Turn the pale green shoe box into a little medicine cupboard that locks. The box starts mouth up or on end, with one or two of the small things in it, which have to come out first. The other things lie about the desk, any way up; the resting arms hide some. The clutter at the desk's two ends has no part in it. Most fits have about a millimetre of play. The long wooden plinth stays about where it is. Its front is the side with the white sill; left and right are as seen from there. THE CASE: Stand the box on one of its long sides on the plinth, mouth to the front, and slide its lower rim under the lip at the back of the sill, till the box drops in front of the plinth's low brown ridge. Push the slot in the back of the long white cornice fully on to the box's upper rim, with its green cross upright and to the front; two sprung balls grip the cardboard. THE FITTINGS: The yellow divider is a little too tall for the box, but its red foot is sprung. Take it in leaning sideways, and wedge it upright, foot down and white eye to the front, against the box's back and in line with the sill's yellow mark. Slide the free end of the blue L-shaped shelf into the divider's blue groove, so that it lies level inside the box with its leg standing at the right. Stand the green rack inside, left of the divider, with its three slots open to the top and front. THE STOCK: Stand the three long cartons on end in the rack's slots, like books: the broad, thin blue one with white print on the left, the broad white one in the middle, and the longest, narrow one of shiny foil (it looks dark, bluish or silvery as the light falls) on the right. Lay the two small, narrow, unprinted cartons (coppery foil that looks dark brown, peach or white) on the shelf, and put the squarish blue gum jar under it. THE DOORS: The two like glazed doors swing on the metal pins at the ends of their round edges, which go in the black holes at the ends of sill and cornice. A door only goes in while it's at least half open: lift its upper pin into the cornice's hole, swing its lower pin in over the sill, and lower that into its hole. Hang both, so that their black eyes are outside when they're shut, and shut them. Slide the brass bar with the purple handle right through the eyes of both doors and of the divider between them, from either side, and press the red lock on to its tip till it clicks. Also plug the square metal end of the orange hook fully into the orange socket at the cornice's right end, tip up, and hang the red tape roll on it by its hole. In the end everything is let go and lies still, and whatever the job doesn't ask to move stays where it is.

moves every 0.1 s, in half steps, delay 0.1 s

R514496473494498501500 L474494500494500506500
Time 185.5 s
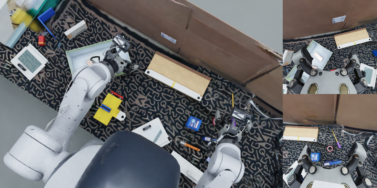C580 R592769274533558574591499460121e537765164 L492766338555558560574499433121e416760241

R526494446490494504500 L446488500489502509500
R538490432488494503500 L434476508492502510500
R529494449491498501500 L453482508495500508500
R530490453490498499460 L455482504495500508473e462490530
R529494440488494503460e546480457 L445480499491502508473e446482538
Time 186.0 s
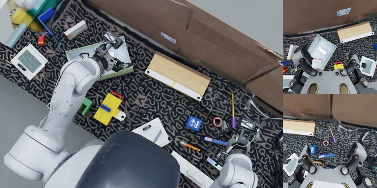C580 R597768261527566570594500465109e543763159 L480763337551568553573498431110e411759246

R540488432489496502472e557470444 L432474504493502511484
R530496450490498499491 L454482505497500507500
R529496452488496500460 L457480503496500505466e445474525
R529494440486494504460e548462449 L446480496493502507466e426464529
R539492431487496501472e554452436 L431478503496502512478
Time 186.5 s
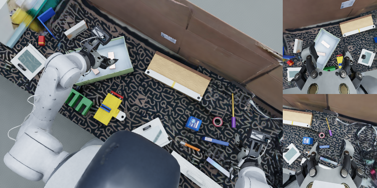C580 R604765248520573566595501469049e552757150 L467758336548574547571498430065e398754253

R530498450489496497491 L453486501497500507495
R529498452488498500500 L454486502496502505479e445464510
R529494440486496504500e536452452 L443486500494504506479e424448514
R538490432488496503500e540440442 L429484507496502509488
R529496449488496500500 L452490502497502507500
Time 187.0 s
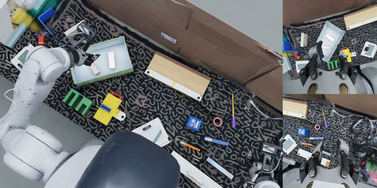C580 R611763234516579559597500474041e560747139 L453754336545579541569499428040e385745256

R528496450489496502500 L451496505497502507500e450456498
R528492443488494503500e522452463 L439502505495506508500e445448494
R535492438488496503500e525442456 L433504509495506510500
R527496453488496500500 L452502506496502505500
R514500477 L463510509498504504500e467464492
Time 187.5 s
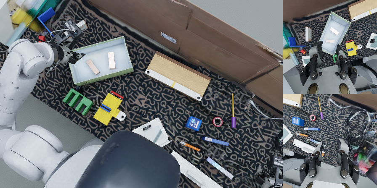C580 R618762221512584552598500478041e565737130 L440754337542583537566500425040e375736255

R503500493e510466478 L470518512499506503500e461454494
Re511456472 L470520509498504504500
R501502494 L478516507497504502500
L484510508e477464500
Re508468483 L485508507501502502500e469454500
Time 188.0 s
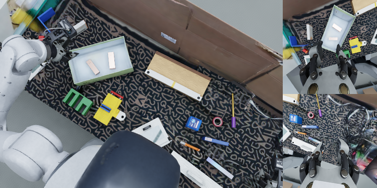C580 R618762220512585552598500479041e567730126 L435757339544583534562499422040e370729254

Re508460479 L483510503
R500504493 L488510503498502501500
R500504496 L489506505498502501500e483468503
Re505476490 L488506507e480460505
Re507470489 L490506504499502503500
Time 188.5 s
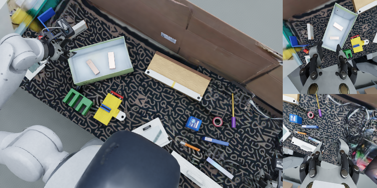C580 R618762221512584552598500478041e568726124 L432759340543584533561500421040e366723253

L496504500
hold
hold
hold
L503496501e499496503
L513494502497500495500e497490507
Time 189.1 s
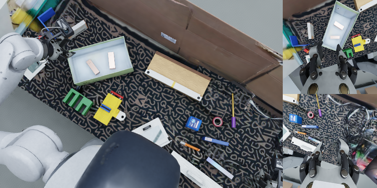C580 R618762220512585552598500479041e569723123 L432760340542585532560500420040e364719255

L526492500494500490500e495480515
L536492501492498486500e491470520
L547490499491496485500e491460527
L555488501487494482500e492452536
L560490503483494480500e494446544
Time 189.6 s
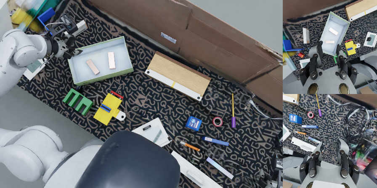C580 R618762220512585552598500479041e569723123 L443756341554580527562485423040e363711261

L564492508481490481500e500440549
L564496512479484482500e506436555
L566502515478482483500e514436560
L561514519475478487500e522436566
L559526522476474491500e532438570
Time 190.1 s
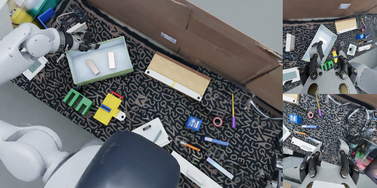C580 R618762220512585552598500479041e569723123 L461754345565573523568459439040e366696275

L554538526477470498500e542442571
L546550525476468503500e552450572
L539566521477468509500e561456572
L528578518481466514500e569462570
L521584511484468519500e573472565
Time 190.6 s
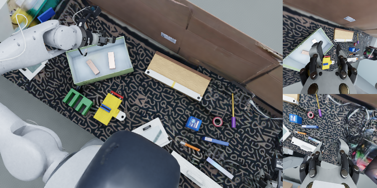C580 R618762220512585552598500479041e569723123 L473766352555579527583451473040e379684293

L510594501485470526500e578482562
L499596491486472530500e581490555
L492592484488476531500e582498548
L487586475491480531500e579504540
L481580469492484533500e575508534
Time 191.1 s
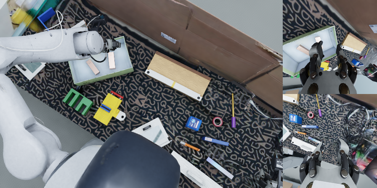C580 R618762220512585552598500479041e569723123 L472791350523593529597475503040e400681307

L480572468493488530500e571512527
L480560468494492528500e562514520
L481548469497494525500e553514517
L484536475498496520500e544512510
L487528480498498515500e532510506
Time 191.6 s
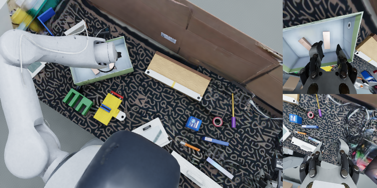C580 R618762220512585552598500479041e569723123 L468803343500597526599497510040e414684312

L489516490499498510500e518508503
L494506494e507504500
L499500498
hold
hold
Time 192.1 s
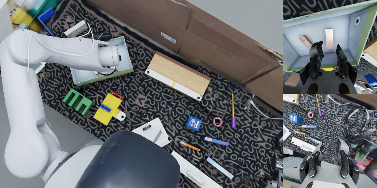C580 R618762220512585552598500479041e569723123 L467805342497597526599500511040e417686312

hold
L497524502498502501515
L497546507498502501515
L493552507499500503510
L493546504e550508504
L498534504e550496504
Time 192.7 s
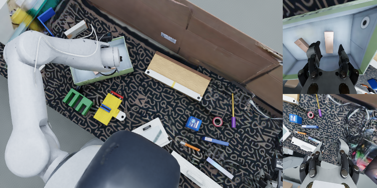C580 R618762220512585552598500479041e569723123 L467814343498597525599499511055e421689313

L493522511
L495512508
L496506500
L497502499500500500460
L500500500500500500460
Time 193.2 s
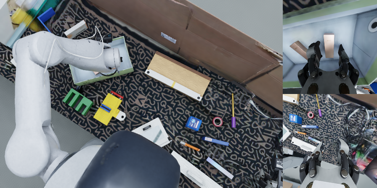C580 R618762220512585552598500479041e569723123 L467817344497597525599500511042e427689313

L498500501500500500460
L498500501500500500471
L498500501500500500472
L498500501500500500472
L498484501
L498466501
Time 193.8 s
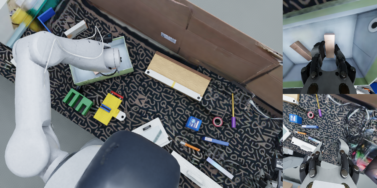C580 R618762220512585552598500479041e569723123 L466816344497597525599500511028e426687313

L498442501e495444496
L500428500e493434493
L502418503
L501418502
L501420502
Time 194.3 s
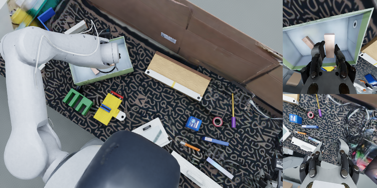C580 R618762220512585552598500479041e569723123 L466796344496597525599501510028e422674311

L503422501
L503454501
L501484502e504482495
Le508492497
hold
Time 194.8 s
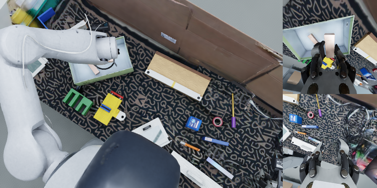C580 R618762220512585552598500479041e569723123 L466788344497597526599500511028e420667309

hold
hold
L522506479500504500490
L543512459500508500490
L556516446497512499490
L534510467498506501490
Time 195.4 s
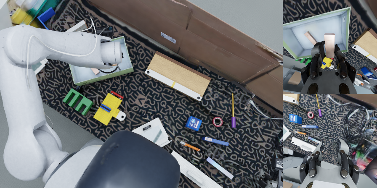C580 R618762220512585552598500479041e569723123 L474790337498597525600500506028e425667310

L533504470500506500490e539492499
L545502458500508500490e549488495
L552500451500510500490
L554500450500510500490
L553502448500512500490
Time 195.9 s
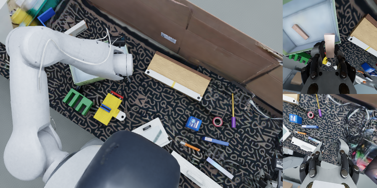C580 R618762220512585552598500479041e569723123 L485791326500597526600500499028e436667309

L553502448500512500490
L553504448498510501490e556498489
L555506449500510500490e560498486
L555506456502510499490
L554514455499510498490
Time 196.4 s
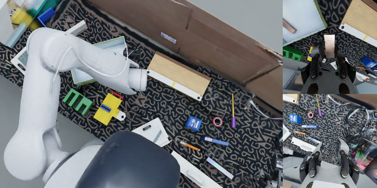C580 R618762220512585552598500479041e569723123 L498792314502597525600501490028e449669307

L554520455499510498490
L554522455500508500490
L555530459500508500490e563524480
L552538463500510500490e563528477
L547542466498508501490
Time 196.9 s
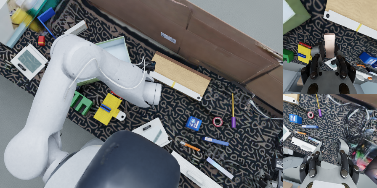C580 R618762220512585552598500479041e569723123 L512799304504597525598501482028e462675303

L542548469498506501490
L543552471499508498490
L541554472499508498490e554538466
L524552482e548530468
L503550498
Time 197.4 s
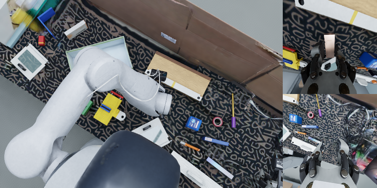C580 R618762220512585552598500479041e569723123 L521811298506597524597499477028e472684298

L495540503
L497530499
L501516502e514506489
L500506500e513498490
L501500502501500502528
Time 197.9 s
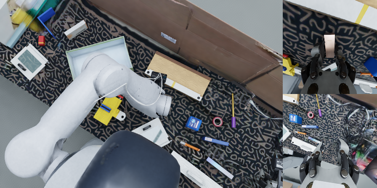C580 R618762220512585552598500479041e569723123 L520817298505597524597500477030e476688295

L501500502500500500528
L501500502500500500523
L500500500500500500506
hold
hold
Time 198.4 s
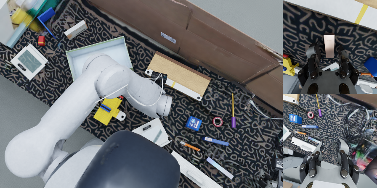C580 R618762220512585552598500479041e569723123 L520817298505597524597500477055e476686295

hold
L500474496
L498448489
L502438487
L500440486
L500464493
L503488498
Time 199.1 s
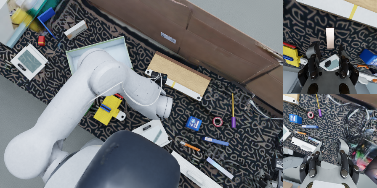C580 R618762220512585552598500479041e569723123 L519805295505597524597501477055e474678296

L500498500
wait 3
L476494515500490500500
L450490529500482500500
L437488539502480499500
L455492526503486501500
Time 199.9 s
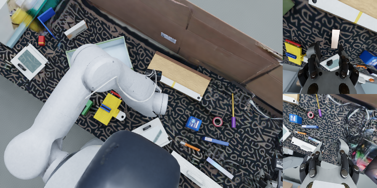C580 R618762220512585552598500479041e569723123 L510803301503597525599500488055e468674299

L456488525501486502500
L447480528500484500500
L437474539500480500500
L458482524500488500500
L461480524502488499500
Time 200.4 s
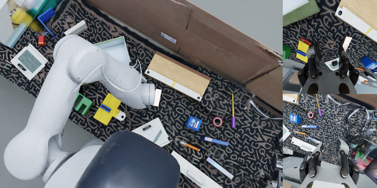C580 R618762220512585552598500479041e569723123 L499799307499597525600501500055e460669303

L449474527500484500500
L441470537500480500500
L461480524500486500500
L460482523500488500500
L447478528500484500500
